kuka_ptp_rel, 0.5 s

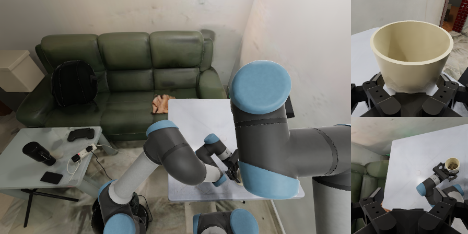R joints -177 -125 88 -83 -112 86, 266 -196 883, 49 -35 -80, -86 -10 -49, 85. L joints -243 -45 104 -180 -144 53, 240 -371 340, -58 -64 -50, -74 67 0, 85. Camera -43 27 1259, 62 -2 -78, -4 -100 0

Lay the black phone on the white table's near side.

R: GRIP(85.0)
L: PTP_REL {A1 8.63, A2 -5.60, A3 3.16, A4 9.32, A5 -1.78, A6 8.09}
L: GRIP(85.0)
